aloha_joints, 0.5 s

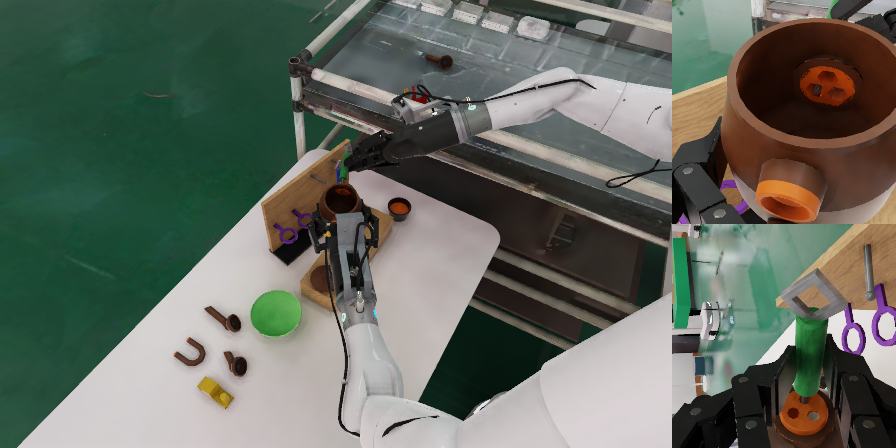R joints 44 -64 -16 75 -93 -43 103, 561 -39 250, 65 66 -38, -13 -40 -91, 16. L joints -45 62 68 -40 -24 53 71, 522 33 219, 74 -67 -10, -67 -74 -1, 86. Camera 135 486 928, 40 -46 -79, -75 -66 0
[-0.789, 1.079, 1.179, -0.693, -0.418, 0.930, 1.244, 0.89, 0.776, -1.112, -0.288, 1.313, -1.616, -0.746, 1.799, 0.16]

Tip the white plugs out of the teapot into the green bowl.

[-0.789, 1.079, 1.179, -0.693, -0.418, 0.930, 1.244, 0.84, 0.823, -1.064, -0.297, 1.251, -1.527, -0.771, 1.747, 0.01]
